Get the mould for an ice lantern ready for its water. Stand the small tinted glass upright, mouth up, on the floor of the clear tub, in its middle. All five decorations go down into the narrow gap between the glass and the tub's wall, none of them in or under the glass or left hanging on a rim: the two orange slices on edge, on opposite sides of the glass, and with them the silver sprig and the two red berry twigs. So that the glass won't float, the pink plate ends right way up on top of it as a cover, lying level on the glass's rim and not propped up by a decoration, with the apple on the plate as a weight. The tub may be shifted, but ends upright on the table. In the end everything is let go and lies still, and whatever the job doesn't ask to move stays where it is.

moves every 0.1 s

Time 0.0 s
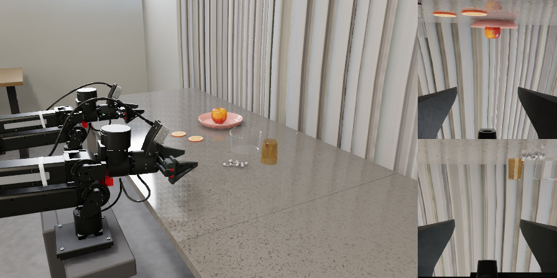C519 R488586454590509543457501590084 L436585567590501544456503590085

R510501510498500503500 L509497496496502500500
R519502519497500507500 L517495492491504500500
R526493525498500506500 L522488489489505497500
R529486526499501504500 L523484488488504496500
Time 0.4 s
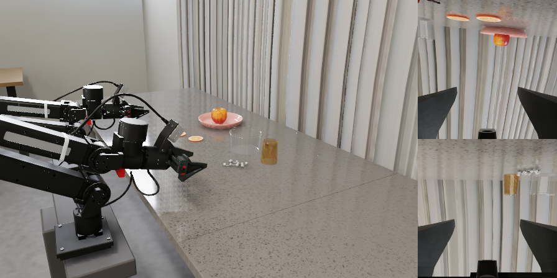C519 R495589461587523543456501590084 L442585564592508538461512591085

R528489526499501504500 L523485488488504496500
R528493526498501506500 L523486489488504496500
R528495526498501507500 L524487489488504497500
R527496526498501507500 L523487488488505497500
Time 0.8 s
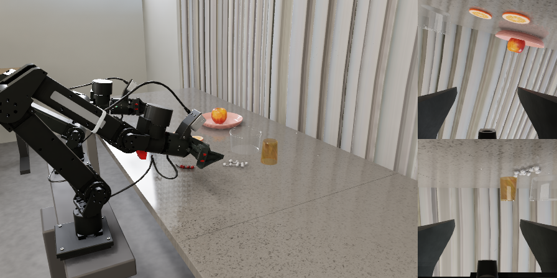C519 R505588471585533542455501589084 L451582560594512532466527590085

R527499526497501509500 L523487488488505497500
R527501526496501510500 L524488487487505497500
R526502525496501509500 L524488486488506497500
R525503525496501509500 L524488486488506497500
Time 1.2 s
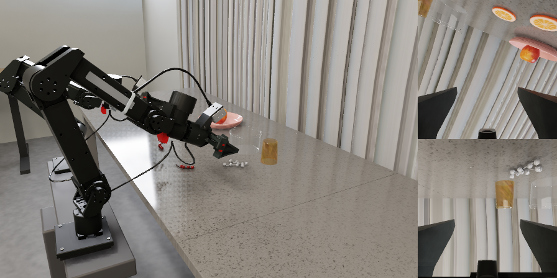C519 R516588481580545540455500589084 L460579556596516525471541586085

R526502526496501510500 L524488486487506497500
R525502526496500510500 L524488486487506498500
R525504526495500510500 L524489485487506498500
R525505527495500511500 L524490484487506498500
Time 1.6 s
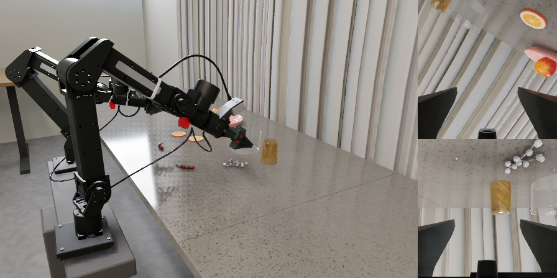C519 R526588491574556537455500589084 L469576551597518516476555580085

R523504527496500510500 L523490485488506498500
R523505526496500510500 L523489486488506498500
R521505525496500510500 L522490486488506498500
R518505522496500509500 L519491487490506498500
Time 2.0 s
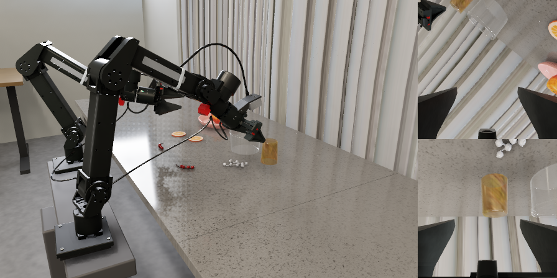C519 R536588501567566534455500589084 L477573547598519508482567572085

R513506517497500508500 L516493490492505498500
R507506510498500505500 L515493490493504499500
R502505504499500503500 L513493491493504499500
R500503502 L511494491494504499500
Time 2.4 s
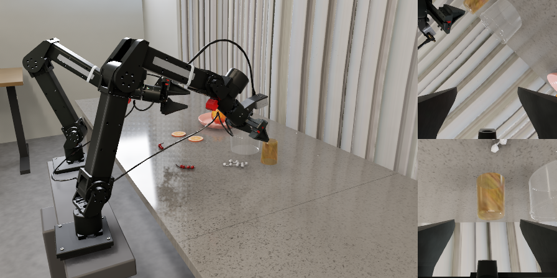C519 R538589504563570532455500589084 L482571544598518502485574566085

R501502502 L509497493495503499500
R501502502 L509496494496502499500
R501501502 L508495494496503499500
R501501502 L508495494497503499500
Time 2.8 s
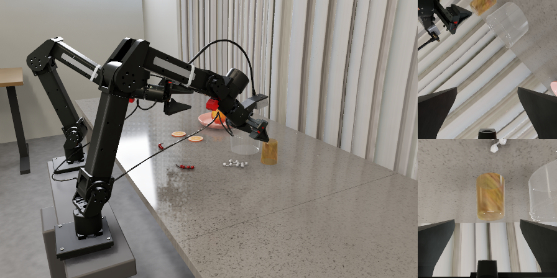C519 R538590504563570532455499589084 L485570543598518499486577562085

L508496494497503499500
L506496495
L503497496
L502497497
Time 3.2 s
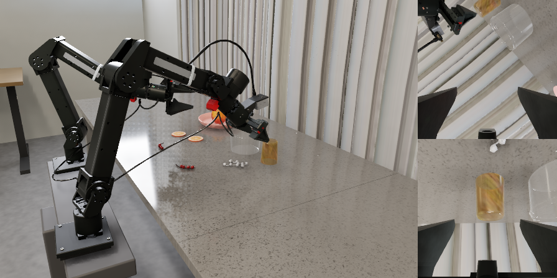C519 R538590504563571532455499589084 L487570542598518497487579560085

L502498498
L501498498
L501498498
L501498498
L501499498
hold
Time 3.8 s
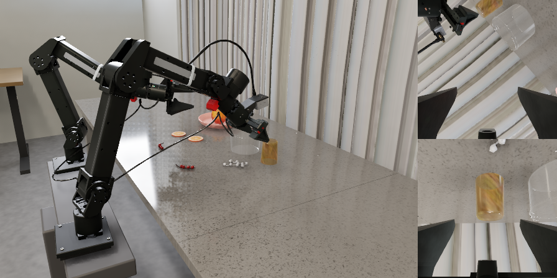C519 R538590504563571532455499589084 L487569541598517497488579560085

hold
hold
R506507503
R512515507
R516519508
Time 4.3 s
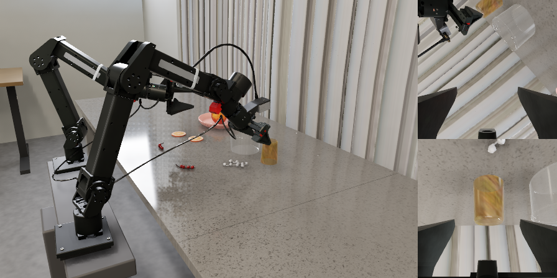C519 R541594506563571532455499589084 L487569541598517496488579560085

R516517507
R512510505
R510507504
R509506504
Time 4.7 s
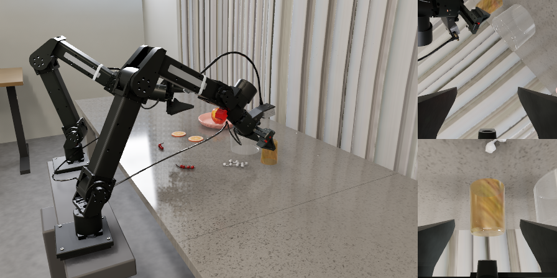C519 R545598509563571532455499589084 L487569541598517496488579560085

R509507503
R508507501
R507506501
R505503501
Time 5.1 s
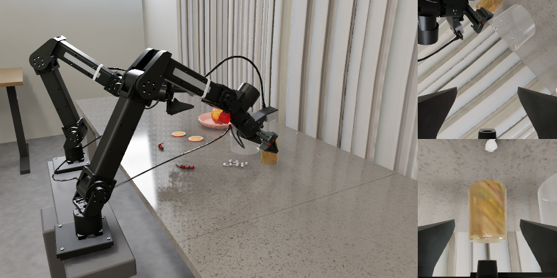C519 R547601510563571532455499589084 L487569541598517496488579560085

R505503501
R506504501
R506505501
R504503500
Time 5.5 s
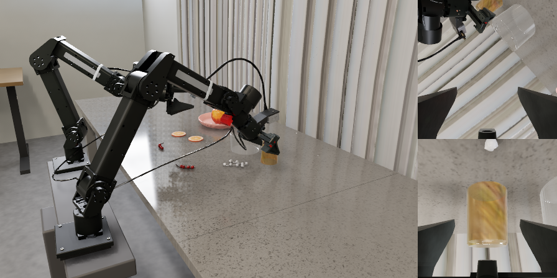C519 R548603510563571532455499589084 L487569541598517496488579560085

R502500500
R502500499500499499460
R502500499500499500460
R502500498499500500460
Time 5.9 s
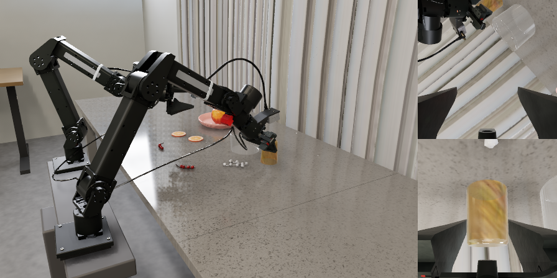C519 R549602511563571533455498589051 L487569541598517496488579560085

R501501498499500500460
R501501498499500500460
R501501498499500500460
R500501498
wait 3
R500490499 L500500500495502500500
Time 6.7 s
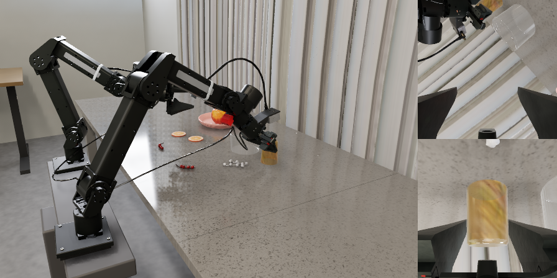C519 R549602510562571533454499589051 L487569541598517496489579560085

R500479499 L500500500491503500500
R502477494505500501490 L500500500486506500500
R505478491510500502490 L499499499483507499500
R500476490516500505490 L499499498481508499500
